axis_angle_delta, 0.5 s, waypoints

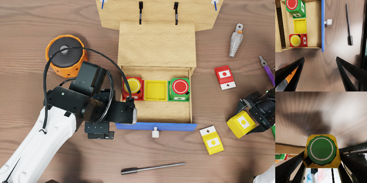R 231 -266 54, -31 45 -84, -84 -54 2, 60. L 227 121 137, 13 -31 -94, -99 2 -15, 81. Camera 11 34 915, 35 2 -94, 1 -100 -2

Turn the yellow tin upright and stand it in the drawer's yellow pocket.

right position: 1.8 0.7 3.1; rotation: -0.12 -0.80 0.58 28.6; gripper: 1.8
left position: 0.0 0.0 0.0; rotation: -0.48 -0.84 -0.27 0.1; gripper: 8.2
